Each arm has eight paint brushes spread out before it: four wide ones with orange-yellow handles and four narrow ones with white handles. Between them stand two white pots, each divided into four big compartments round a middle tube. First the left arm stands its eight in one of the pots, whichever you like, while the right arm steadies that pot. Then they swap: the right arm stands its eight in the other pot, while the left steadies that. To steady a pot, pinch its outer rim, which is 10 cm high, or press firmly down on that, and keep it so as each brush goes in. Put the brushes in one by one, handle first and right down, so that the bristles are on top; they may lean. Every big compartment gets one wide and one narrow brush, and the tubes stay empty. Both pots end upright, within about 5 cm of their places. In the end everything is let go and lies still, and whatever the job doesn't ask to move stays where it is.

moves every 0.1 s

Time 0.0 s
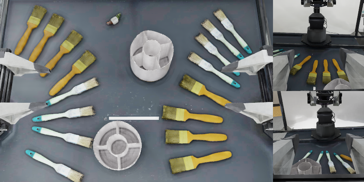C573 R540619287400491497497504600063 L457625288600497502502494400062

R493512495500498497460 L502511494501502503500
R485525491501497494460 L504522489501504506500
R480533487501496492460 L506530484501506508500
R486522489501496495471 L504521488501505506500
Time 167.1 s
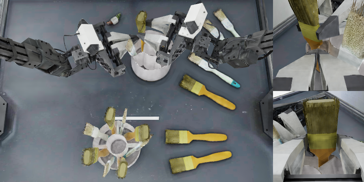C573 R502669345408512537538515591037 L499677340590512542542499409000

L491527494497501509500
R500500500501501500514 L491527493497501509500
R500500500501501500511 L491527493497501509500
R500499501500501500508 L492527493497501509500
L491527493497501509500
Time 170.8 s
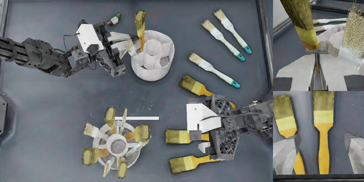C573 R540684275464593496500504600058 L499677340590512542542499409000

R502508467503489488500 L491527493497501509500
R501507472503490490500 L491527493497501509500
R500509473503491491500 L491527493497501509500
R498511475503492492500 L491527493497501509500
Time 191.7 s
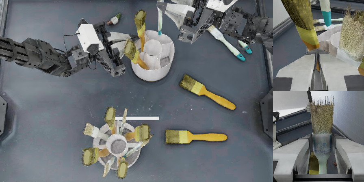C573 R513641348408506539539513591025 L500678340590512542542499409000

R499497499 L491527493497501509500
R499497499 L491527493497501509500
R499496499 L491527494497501509500
R499498499 L491527493497501509500
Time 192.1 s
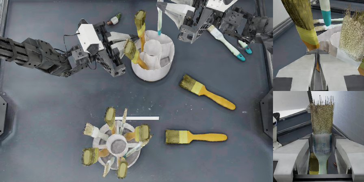C573 R513641348408505538539514591025 L500678340590512542542499409000

L491527493497501509500
L491527493497501509500
L491527493497501509500
L491527493497501508500
L491527493497501509500
R501510497 L491527493497501509500
R503520494 L491527493497501509500
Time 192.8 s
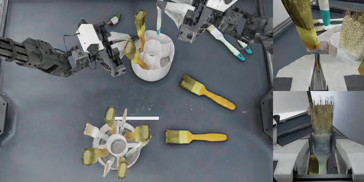C573 R513641348408504539539515591025 L500678340590512542542499409000

R501535493 L491527493497501509500
R499545493 L491527493497501509500
R499533494 L491527493497501509500
R500530494 L491527493497501509500
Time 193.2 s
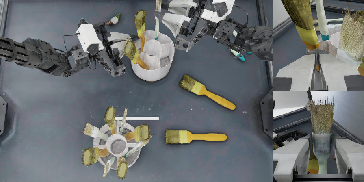C573 R512652348408503539539515591025 L500678340590512542542499409000

R500530494 L491527493497501509500
R500532494 L491527493497501509500
R500522493 L491527493497501509500
R501519494 L491527493497501509500
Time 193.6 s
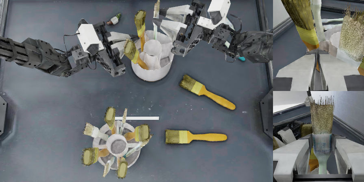C573 R512659348408503539539515591025 L500678340590512542542499409000

R501519494 L491527494497501509500
R501519494 L491527493497501509500
R501517493 L491527493497501509500
R501514494 L491527493497501509500
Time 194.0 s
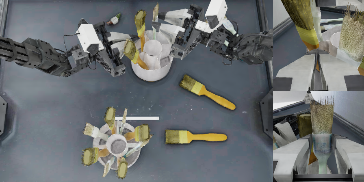C573 R511663348408503539539516591025 L500678340590512542542499409000

R501513494 L491527493497501509500
R501513494 L491527493497501509500
R501513494 L491527493497501509500
R501510494 L491527493497501509500
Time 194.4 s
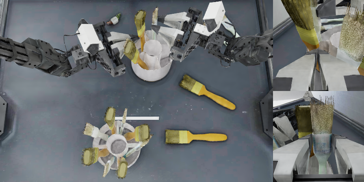C573 R511667348408504539539516591025 L500678340590512542542499409000

R501506494 L491527493497501509500
R501504494 L491527494497501509500
R501503495 L491527493497501509500
R501504495 L491527493497501509500
